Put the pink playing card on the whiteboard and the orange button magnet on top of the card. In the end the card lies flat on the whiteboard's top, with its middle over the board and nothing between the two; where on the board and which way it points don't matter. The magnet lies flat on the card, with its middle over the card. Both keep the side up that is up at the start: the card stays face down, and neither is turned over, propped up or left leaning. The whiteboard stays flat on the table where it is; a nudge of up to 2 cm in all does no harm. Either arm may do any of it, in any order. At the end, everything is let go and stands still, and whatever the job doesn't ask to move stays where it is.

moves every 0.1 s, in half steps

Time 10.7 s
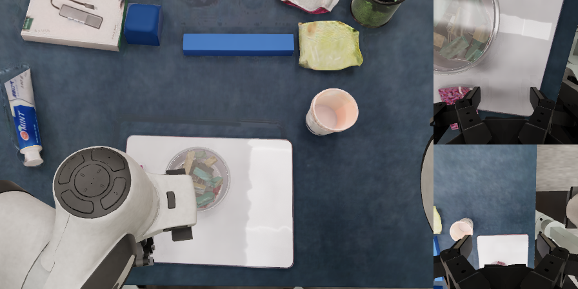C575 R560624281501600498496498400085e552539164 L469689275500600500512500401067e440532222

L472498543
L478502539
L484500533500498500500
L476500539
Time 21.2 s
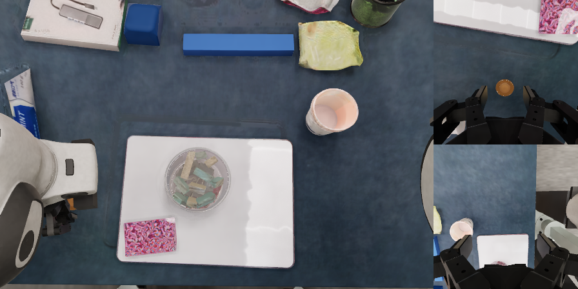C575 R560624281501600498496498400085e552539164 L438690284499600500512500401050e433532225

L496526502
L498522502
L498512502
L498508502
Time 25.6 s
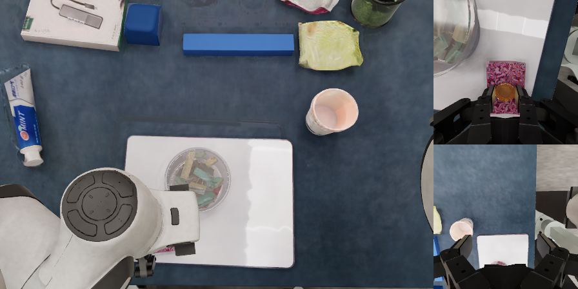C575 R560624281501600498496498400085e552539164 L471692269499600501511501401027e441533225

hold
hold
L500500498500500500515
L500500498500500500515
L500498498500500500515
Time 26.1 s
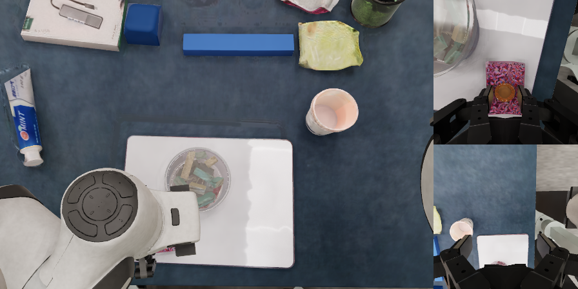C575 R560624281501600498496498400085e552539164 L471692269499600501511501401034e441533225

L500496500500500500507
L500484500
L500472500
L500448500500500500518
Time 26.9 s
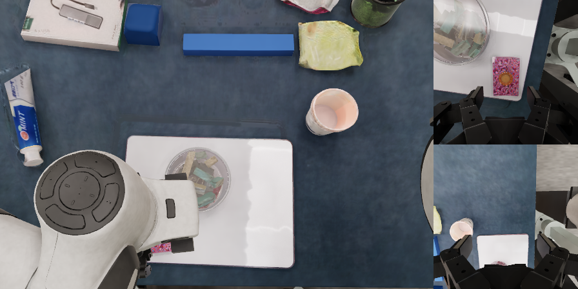C575 R560624281501600498496498400085e552539164 L471674269500600501511501401060e436532194

L498456498
L500480498
L500494498
hold
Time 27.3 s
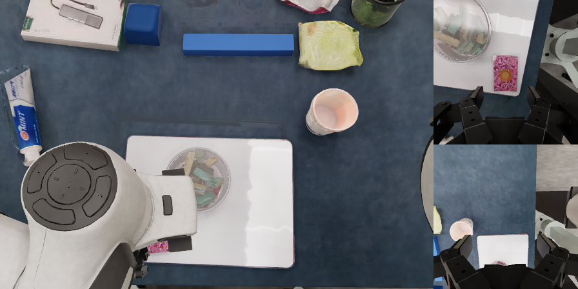C575 R560624281501600498496498400085e552539164 L471670269500600500511500401060e433533187

hold
hold
hold
hold
hold
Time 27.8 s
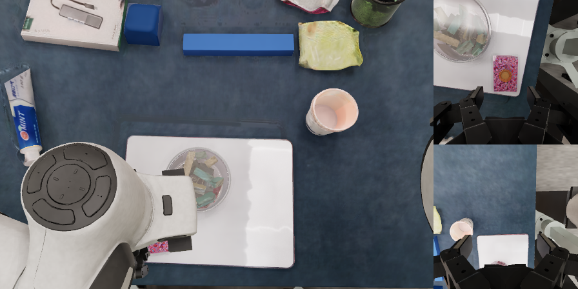C575 R560624281501600498496498400085e552539164 L471670269500600500511500401060e433533188

hold
hold
hold
hold
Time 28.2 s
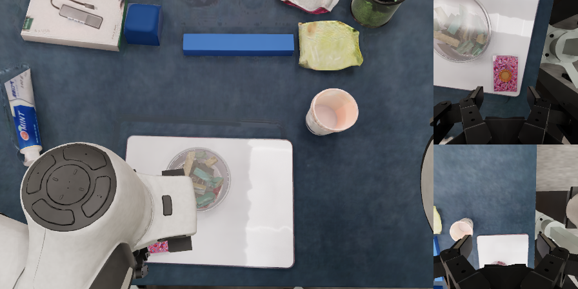C575 R560624281501600498496498400085e552539164 L471670269500600501511501401060e433533188

hold
hold
hold
hold
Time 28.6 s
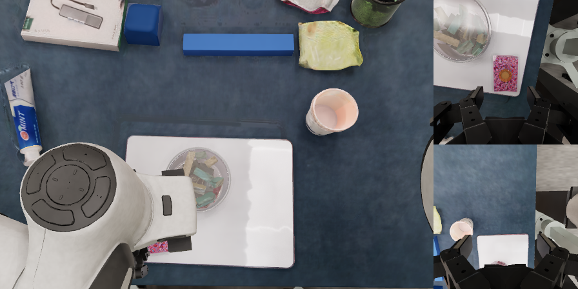C575 R560624281501600498496498400085e552539164 L471670269500600501511501401060e433533188

done
